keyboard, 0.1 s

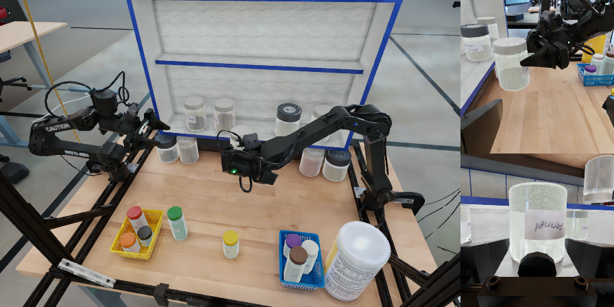R 33 541 663, -21 22 95, -97 1 -22, 77. L -227 483 648, 97 18 -17, -17 -1 -99, 79. Camera 740, -1 66 75, 100 2 0

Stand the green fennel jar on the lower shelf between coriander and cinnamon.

R> r4 x20
